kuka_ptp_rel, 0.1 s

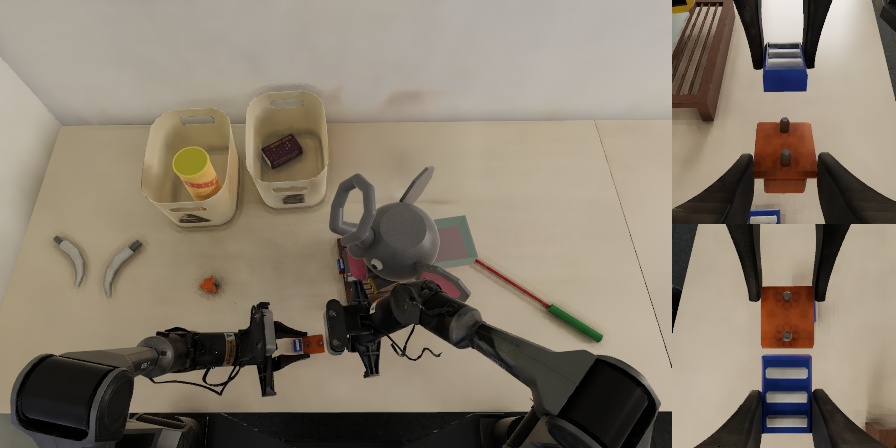R joints 48 91 -51 39 39 -80, 167 5 108, -8 49 -87, 99 15 -1, 25. L joints -13 92 -12 80 -54 -15, 156 85 89, 13 -84 -53, -99 -15 -1, 33. Camera 21 8 915, 42 1 -91, 0 -100 -1

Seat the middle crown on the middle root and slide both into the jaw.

R: PTP_REL {A1 1.16, A2 0.79, A3 -1.07, A4 -0.65, A5 -0.40, A6 1.54}
R: GRIP(17.9)
L: PTP_REL {A1 -0.20, A2 -0.09, A3 0.02, A4 -0.02, A5 0.04, A6 -0.15}
L: GRIP(26.5)
